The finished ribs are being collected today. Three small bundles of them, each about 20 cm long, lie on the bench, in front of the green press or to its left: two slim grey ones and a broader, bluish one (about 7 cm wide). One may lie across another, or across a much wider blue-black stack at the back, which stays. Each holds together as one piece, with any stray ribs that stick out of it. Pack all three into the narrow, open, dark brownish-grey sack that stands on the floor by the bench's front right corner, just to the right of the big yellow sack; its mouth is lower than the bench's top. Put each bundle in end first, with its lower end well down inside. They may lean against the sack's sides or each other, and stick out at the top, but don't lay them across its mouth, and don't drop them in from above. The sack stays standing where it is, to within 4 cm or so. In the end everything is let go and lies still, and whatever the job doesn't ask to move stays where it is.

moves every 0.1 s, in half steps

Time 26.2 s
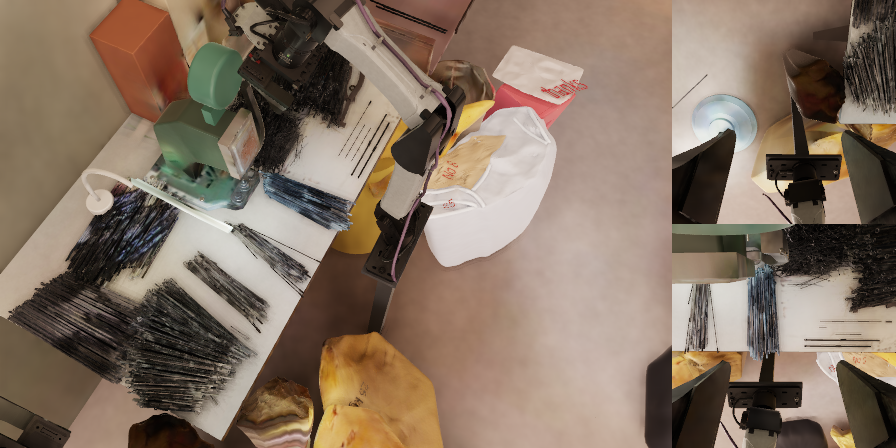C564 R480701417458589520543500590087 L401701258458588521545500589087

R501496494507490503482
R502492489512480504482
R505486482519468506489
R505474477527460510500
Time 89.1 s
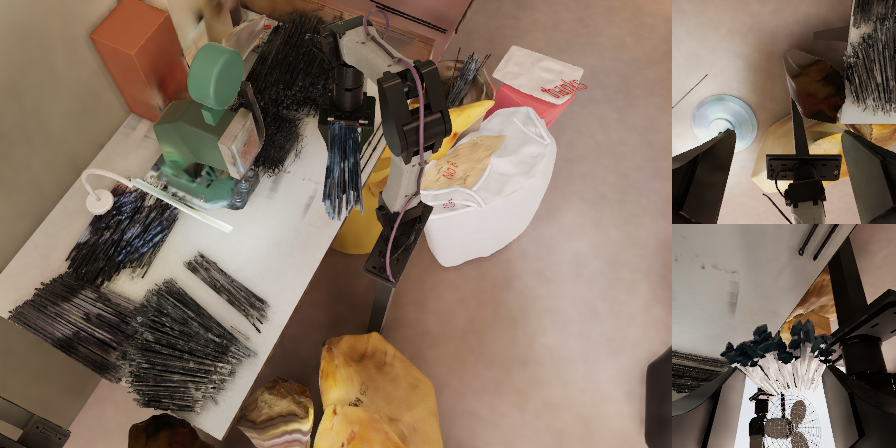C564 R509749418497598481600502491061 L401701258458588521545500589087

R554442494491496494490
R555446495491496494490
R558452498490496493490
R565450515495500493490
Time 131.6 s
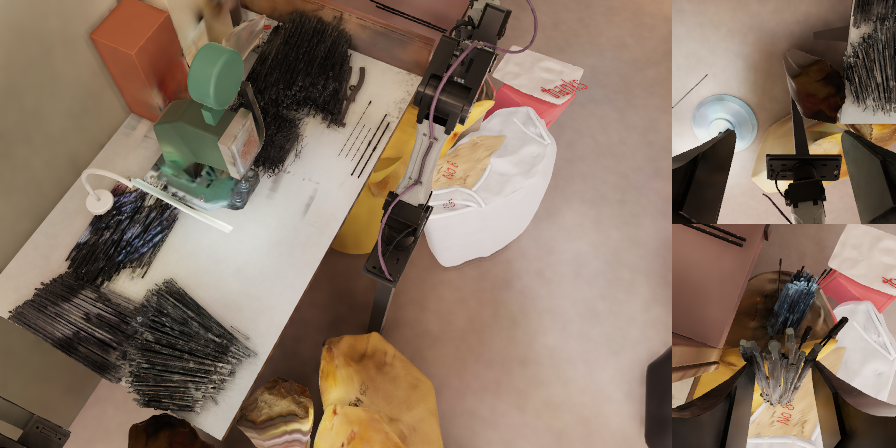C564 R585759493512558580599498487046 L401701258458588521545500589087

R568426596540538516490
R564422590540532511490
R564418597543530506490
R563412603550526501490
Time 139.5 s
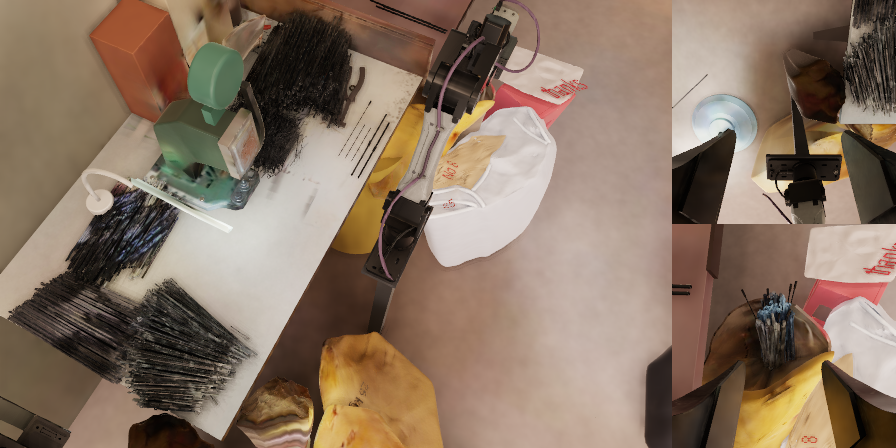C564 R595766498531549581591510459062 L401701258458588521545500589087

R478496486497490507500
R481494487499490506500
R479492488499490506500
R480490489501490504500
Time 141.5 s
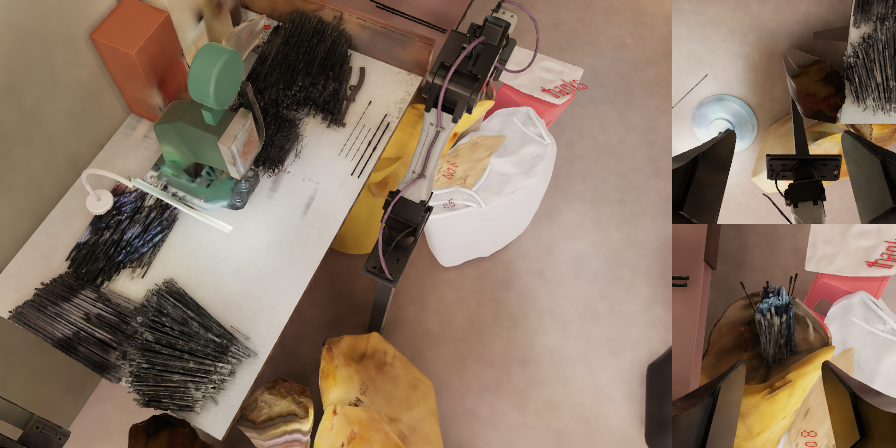C564 R594768497530551580591509460062 L401701258458588521545500589087

R483486493503492505500
R484484494503492505500
R484484494503492505500
R484484494503492505500
R484484494503492505500
R484484494503492505500
R485484493502492503500
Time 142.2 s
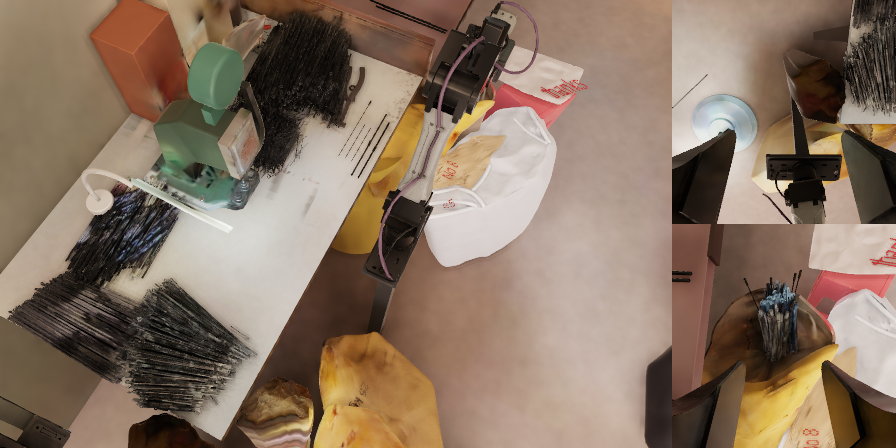C564 R593768497528552581592511461062 L401701258458588521545500589087

R491482494504494502500
R496478498
R499480498
R500482500
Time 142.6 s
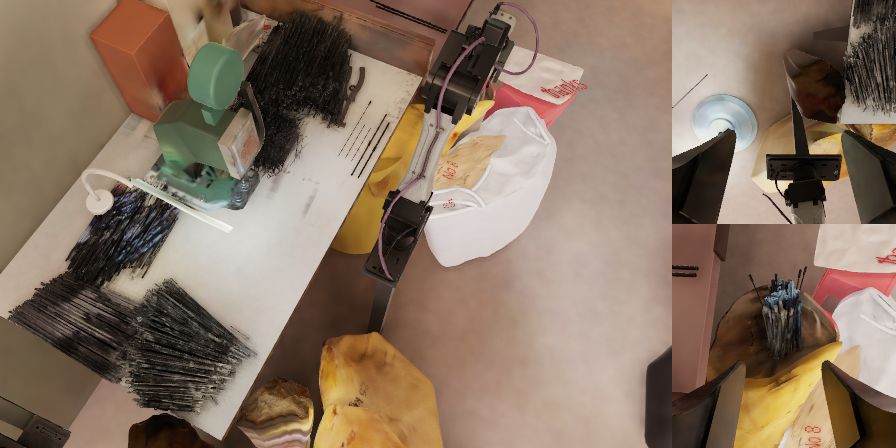C564 R592768496526552581592512463062 L401701258458588521545500589087

R500482500
R500482500
R500482500
R500482500
R500482500
R501484502
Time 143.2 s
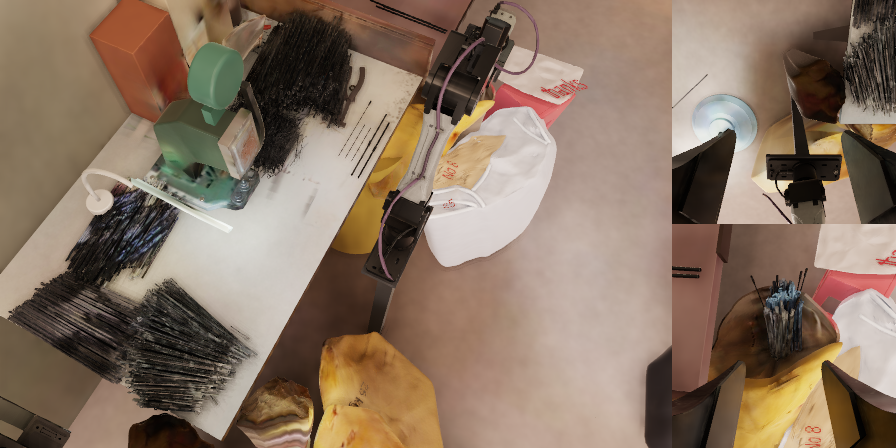C564 R592767496526551582592512463063 L401701258458588521545500589087

R501490502
hold
hold
hold
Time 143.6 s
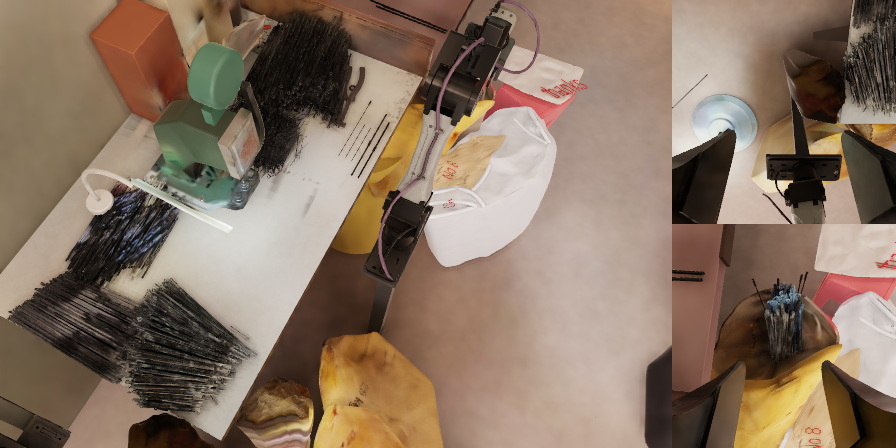C564 R592766497526551582592512464063 L401701258458588521545500589087

hold
hold
hold
hold
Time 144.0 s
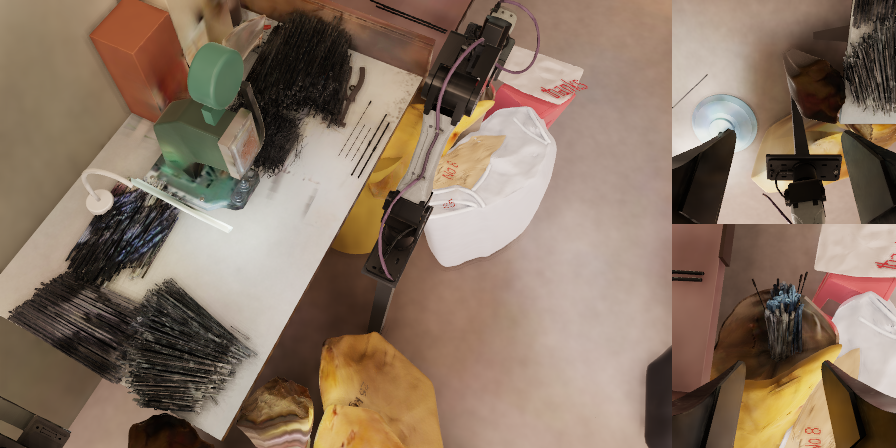C564 R592766496526551582592512463063 L401701258458588521545500589087

hold
hold
hold
hold
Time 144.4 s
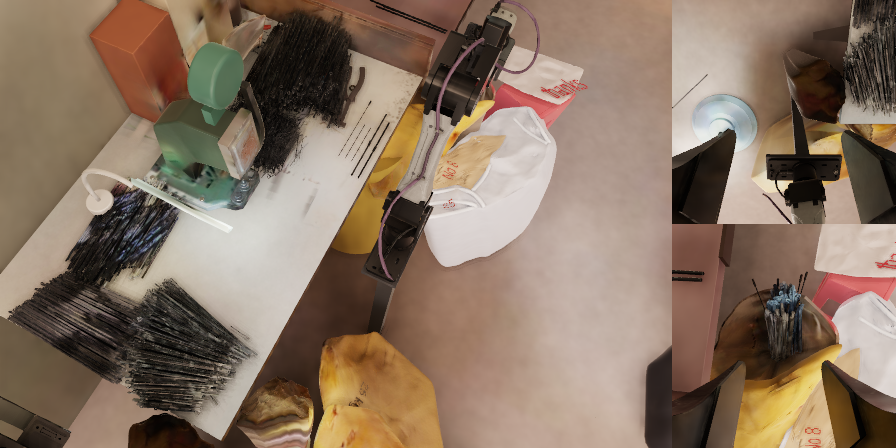C564 R592766496526551582592512463063 L401701258458588521545500589087

hold
hold
hold
hold
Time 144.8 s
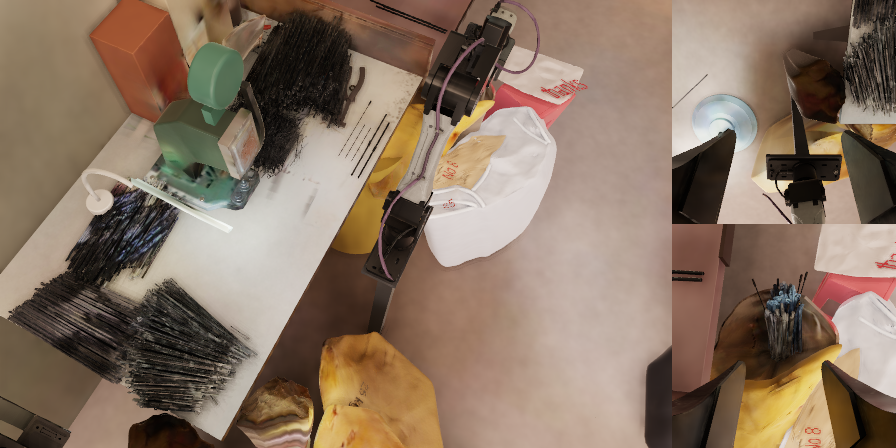C564 R592766496526551582592512463063 L401701258458588521545500589087

done
